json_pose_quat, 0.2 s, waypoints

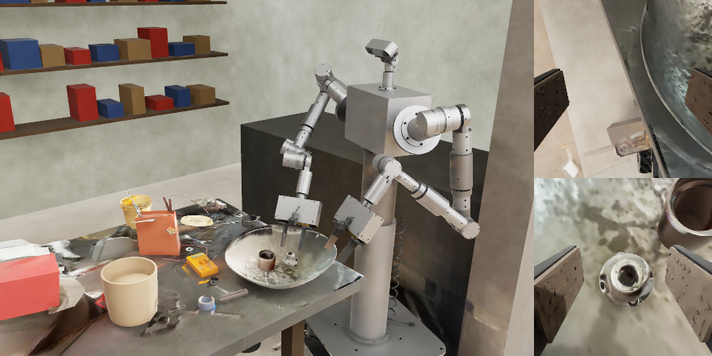R 414 194 76, 37 40 -84, 74 -67 0, 53. L 377 438 167, 58 -1 -82, 0 -100 1, 78. Camera 1018 1616 884, -32 -88 -34, -94 34 0
{"right": {"position": [0.414, 0.194, 0.076], "rotation": [0.115, -0.877, -0.387, -0.261], "gripper": 0.053}, "left": {"position": [0.377, 0.438, 0.167], "rotation": [0.005, 0.953, 0.001, 0.302], "gripper": 0.078}}

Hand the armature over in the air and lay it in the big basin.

{"right": {"position": [0.414, 0.194, 0.091], "rotation": [0.113, -0.879, -0.384, -0.261]}, "left": {"position": [0.375, 0.440, 0.165], "rotation": [0.004, 0.953, 0.002, 0.302]}}
